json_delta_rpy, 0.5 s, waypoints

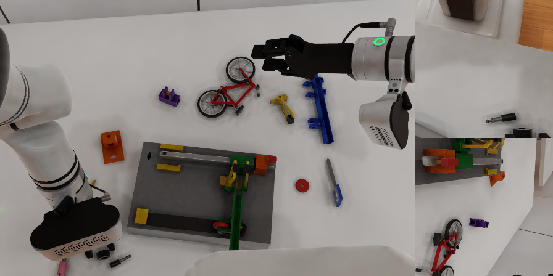R 477 -94 184, 42 77 -48, 5 51 86, 32. L 255 187 33, -25 -5 -97, -22 97 1, 29. Camera 87 33 753, 42 -4 -91, -10 -100 0

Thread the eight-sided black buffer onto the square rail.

{"right": {"position": {"x": 1.0, "y": 0.5, "z": 1.0}, "rotation": {"roll": 0.0, "pitch": 0.1, "yaw": -0.1}, "grip": 0.53}, "left": {"position": {"x": -6.2, "y": -1.4, "z": -14.0}, "rotation": {"roll": -0.5, "pitch": 0.1, "yaw": -0.6}, "grip": 0.40}}
